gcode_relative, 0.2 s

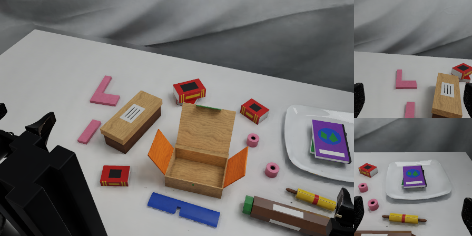R 189 -297 220, 95 1 -31, 0 -100 -2, 100. L 179 307 223, 99 4 -14, 5 -100 4, 100. Camera -100 -86 616, 66 23 -72, 32 -95 0

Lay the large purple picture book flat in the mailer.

T1 G91 G1 X37.6 Y0.2 Z21.0 A-0.4 B9.0 C0.4 S99.8
